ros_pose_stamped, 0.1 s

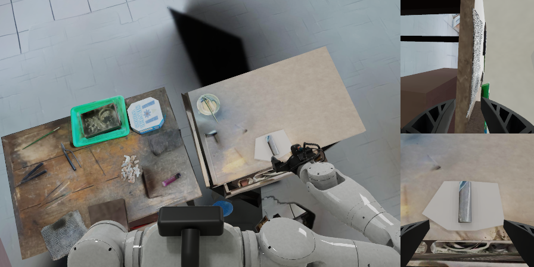R 321 -342 103, 55 21 -81, 35 -94 0, 88. L -43 420 11, 87 45 -23, 20 11 97, 39. Camera 39 -23 1246, 31 1 -95, 0 -100 -1
right_pose: {position: {x: 0.3205, y: -0.3421, z: 0.1029}, orientation: {x: -0.936, y: -0.172, z: -0.304, w: 0.054}}
right_gripper: {position: 0.0879}
left_pose: {position: {x: -0.0431, y: 0.4196, z: 0.0107}, orientation: {x: 0.407, y: 0.670, z: 0.529, w: 0.324}}
left_gripper: {position: 0.0394}

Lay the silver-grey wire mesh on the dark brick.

right_pose: {position: {x: 0.3206, y: -0.3420, z: 0.1031}, orientation: {x: -0.936, y: -0.171, z: -0.304, w: 0.054}}
right_gripper: {position: 0.0894}
left_pose: {position: {x: -0.0506, y: 0.4481, z: 0.0099}, orientation: {x: 0.402, y: 0.677, z: 0.532, w: 0.312}}
left_gripper: {position: 0.0343}
